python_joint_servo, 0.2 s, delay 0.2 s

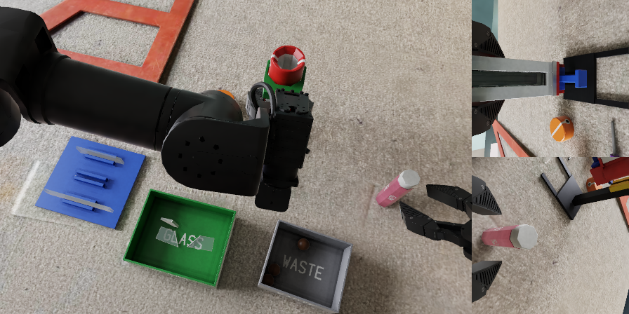R joints 14 -45 -19 -131 -24 58 45, 444 -286 101, 52 51 -69, 70 -72 0, 63. L joints -99 25 -102 -113 -48 8 -86, 525 8 216, 77 4 -64, -5 100 0, 52. Camera 157 -5 761, 40 10 -91, 25 -97 0
right.servo_j([0.245, -0.791, -0.326, -2.281, -0.418, 1.012, 0.793])
right.gripper.move(0.063)
left.servo_j([-1.729, 0.442, -1.786, -1.965, -0.843, 0.137, -1.498])
left.gripper.move(0.052)

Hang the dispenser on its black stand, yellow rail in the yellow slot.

right.gripper.move(0.062)
left.servo_j([-1.704, 0.436, -1.810, -1.960, -0.874, 0.159, -1.486])
left.gripper.move(0.037)
